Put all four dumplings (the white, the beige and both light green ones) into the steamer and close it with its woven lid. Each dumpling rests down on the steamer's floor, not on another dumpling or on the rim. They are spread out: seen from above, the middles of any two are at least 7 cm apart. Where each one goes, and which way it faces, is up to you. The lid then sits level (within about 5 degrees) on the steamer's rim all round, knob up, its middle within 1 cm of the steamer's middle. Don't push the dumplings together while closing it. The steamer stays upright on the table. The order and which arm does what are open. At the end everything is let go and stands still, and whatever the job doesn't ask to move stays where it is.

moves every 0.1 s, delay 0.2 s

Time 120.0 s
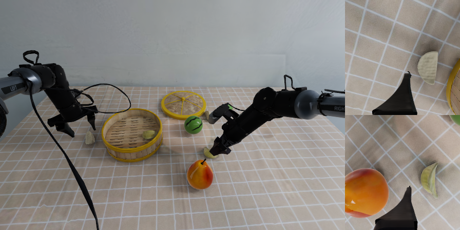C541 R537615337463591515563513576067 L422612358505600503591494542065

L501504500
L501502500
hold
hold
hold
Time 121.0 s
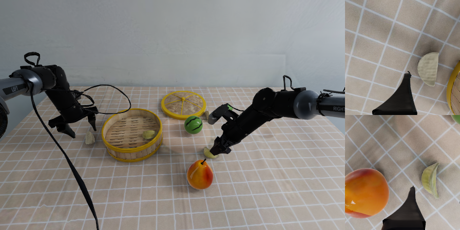C541 R537616337463592515563514577054 L422613358506600503590494542065

R493521504
R495518503
R497513503
R498509503
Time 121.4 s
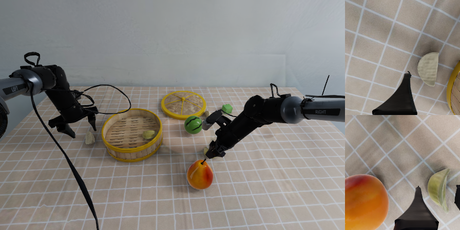C541 R534622337462592513562515577045 L422613358506600503590494542065

R499507502501501500460
R500506501501501500460
R501504501501501499470
R501503500501501499478
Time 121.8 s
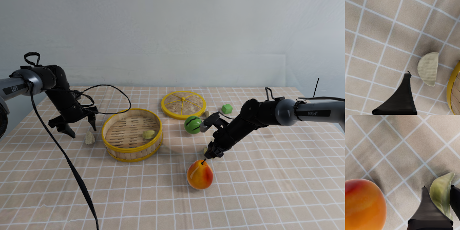C541 R532625338462592513562515577027 L422613358506600503590494542065

R501503500501501499478
R502503500501501499478
R502498500
R503493500
R500474499
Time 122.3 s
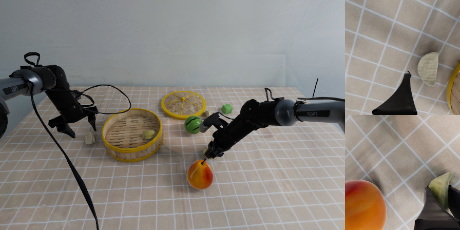C541 R532625338462591514562514577023 L422613358506600503590494542065

R497455498
R484445499501502501490
R473444500501503503490
R465456500500504503490
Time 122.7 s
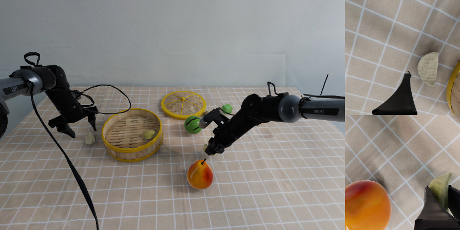C541 R531618338463592515563513576023 L422613358506600503590494542065

R463466501500504503490
R476479501500503502490
R475485502
R471488502500502501490
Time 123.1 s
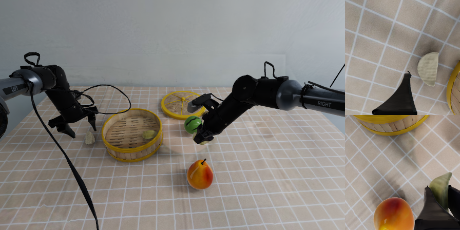C541 R519605338460590517565515574023 L422613358506600503590494542065

R465489504500504502490
R461490503499504503490
R460492504499504503490
R460493505499504503490
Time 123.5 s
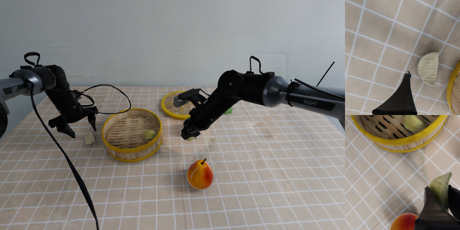C541 R509602339458589518567516573023 L422613358506600503590494542065

R460495505499505503490
R460496505499505503490
R460497505499505504490
R460498505499505504490
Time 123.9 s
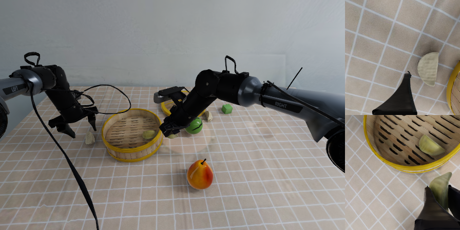C541 R494601340456588519569520570023 L422613358506600503590494542065

R460499505499506504490
R460500505499506504490
R461501505499506503490
R465502505499505503490
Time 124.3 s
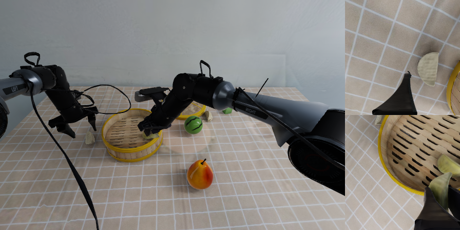C541 R479601342453586520572524565023 L422613358506600503590494542065

R475501504500504502490
R481500504500503502490
R484499504
R486498504
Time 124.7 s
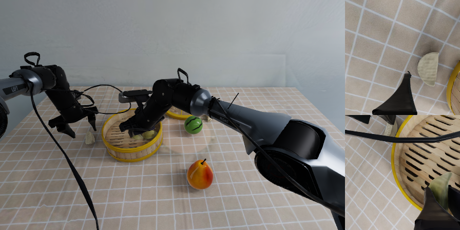C541 R467603342451584522574528561023 L422613358506600503590494542065

R488499503
R493498503
R495498503
R495497503
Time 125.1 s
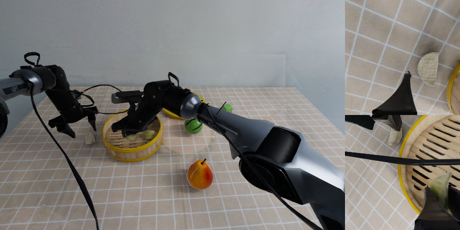C541 R461605343450584522574529560023 L422613358506600503590494542065

R495497503
R494497502500500500490
R495498502
R498497502
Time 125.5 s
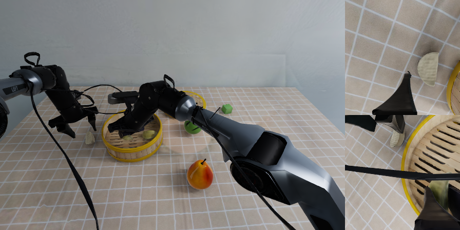C541 R459605343450584522574529561023 L422613358506600503590494542065

R500497502
R502496502
R502495502
R502495502
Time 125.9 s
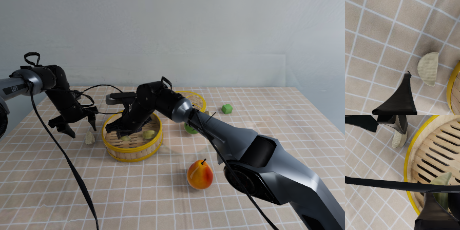C541 R457606343450584521574529560023 L422613358506600503590494542065

R502495502
R502496502
R502497502
R501498501
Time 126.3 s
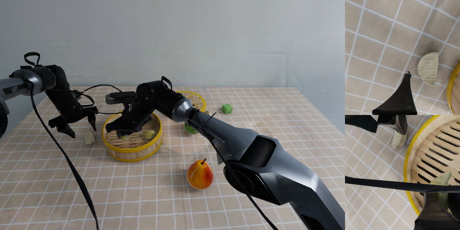C541 R457606343450584521574529561023 L422613358506600503590494542065

R501498501
R501498501
R500498501
hold
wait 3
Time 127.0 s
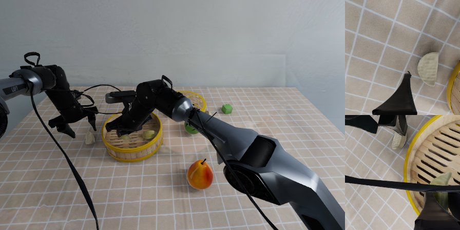C541 R457605344450584522574528561023 L422613358506600503590494542065

hold
R500509500 L501509500497502499484
R500518501499499499490 L503518500495504499484
R500524502 L504524500494505499489
R499525503500499499490 L504525500494505499500
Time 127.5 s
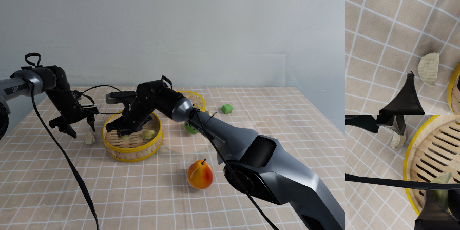C541 R458606343451584521574528560023 L422615358506600502591494542054

R498525502 L503519501497504500500
R498521502 L503514502
R498516501 L504509502
R498513501 L503508502
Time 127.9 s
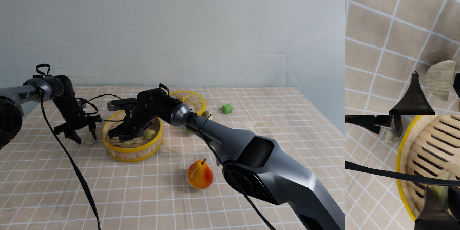C541 R458613343452586521575527561023 L423623357507600495592496539047

R498510501500500501516 L503506501500501500460
R498507501500500501516 L503505501500501500460
R498505501500500501513 L503503500500501500469
R498505500 L503503500500501500470
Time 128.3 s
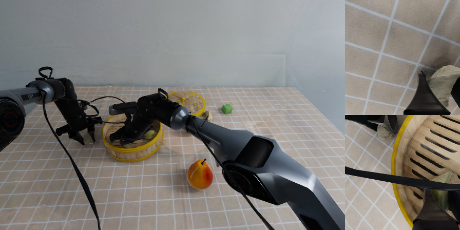C541 R458616344453586521575527561030 L423625358507600495592496539032

R500501500 L503503501500501500470
R501497500 L503503501500501500470
R510484502499501500500 L503499500
R519472504500502500500 L503495500
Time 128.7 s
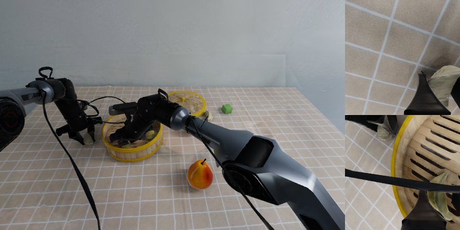C541 R458616344452585521575527561037 L423625358507600495592496539031

R523467505500503500500 L503493500
R529465509500504500500 L504476501503496501490
R534467512500504499500 L505459501505492502490
R539473514500504497500 L506454502507485503490
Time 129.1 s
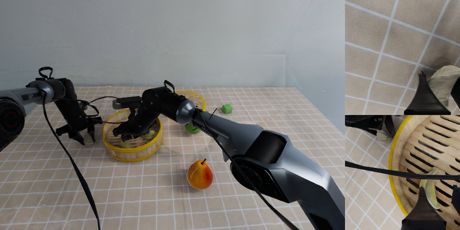C541 R462610345453585522576527559037 L423625358507600496592496539031

R541476515501503496500 L504455502506480504490
R541480516501503496500 L506460502506478505490
R542483517501503495500 L508463503506477505490
R543486518501503495500 L513464505508476504490
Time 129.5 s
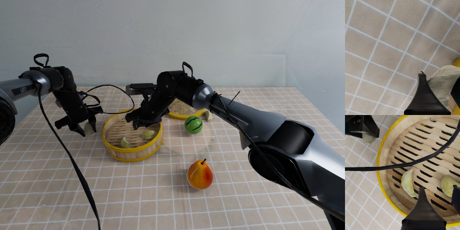C541 R473601350455586524579526555037 L426613359505600504585494552031

R544488519501503495500 L517466507509476504471
R544490519501503495500 L523472510509476503481
R544492519501504494500 L528478512508476503481
R543494519501504494508 L530487512508475502481
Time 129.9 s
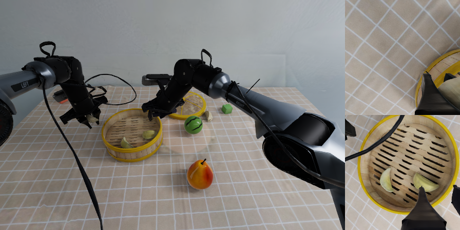C541 R485597357459587527582523552037 L431605361499599511570493571020

R543495519501504494508 L530495512507475501490
R543496519501504495510 L529507512505478501490
R544496520501504495507 L529512514504483502490
R544498520501504496510 L517507511503489502490
